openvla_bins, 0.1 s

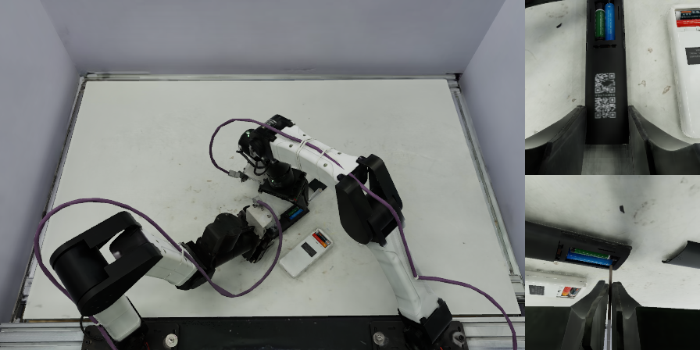R 95 68 1014, 22 54 81, 44 -80 41, 2. L 8 142 997, 69 -25 68, 63 67 -40, 40. Camera 947, 0 -51 -86

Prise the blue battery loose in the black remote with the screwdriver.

128 128 128 128 128 128 0 128 128 128 128 128 128 56
